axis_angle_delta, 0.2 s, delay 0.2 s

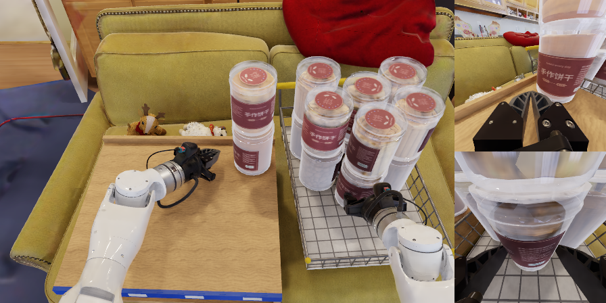R 573 -323 114, 85 5 -52, 7 -100 1, 82. L 698 78 153, 70 -64 -32, -68 -73 0, 0. Camera 4 -1 966, 65 4 -76, 1 -100 -4

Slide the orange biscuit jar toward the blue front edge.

right position: -2.9 -0.2 1.4; rotation: 0.21 -0.93 0.30 0.4; gripper: 8.1
left position: 3.2 -0.4 -0.8; rotation: 0.28 0.21 0.94 3.2
